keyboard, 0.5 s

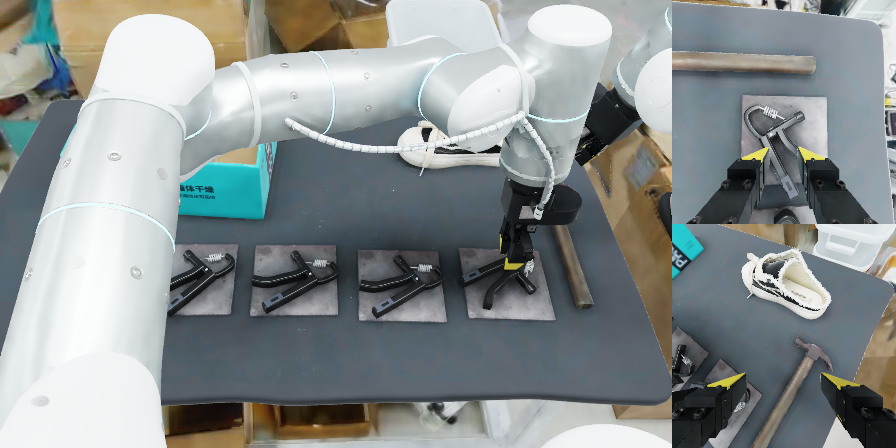R 426 706 718, -22 96 16, 83 10 55, 85. L 315 784 576, 5 99 -11, -2 -11 -99, 33. Camera 849, 2 77 63, 100 -2 0

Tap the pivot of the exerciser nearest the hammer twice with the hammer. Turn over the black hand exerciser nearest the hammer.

R> d14 f61 s10 k2 e25 j8 L> x1
